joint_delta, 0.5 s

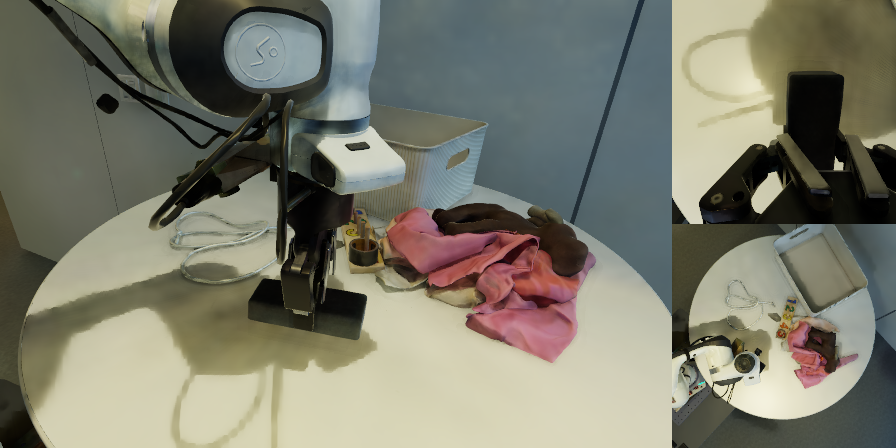R joints -23 -34 -12 -158 -7 123 49, 282 -191 55, -1 4 -100, 98 20 0, 46. Camera -55 -354 343, 83 33 -44, 38 -92 3

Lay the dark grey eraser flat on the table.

R521465513412471566454460
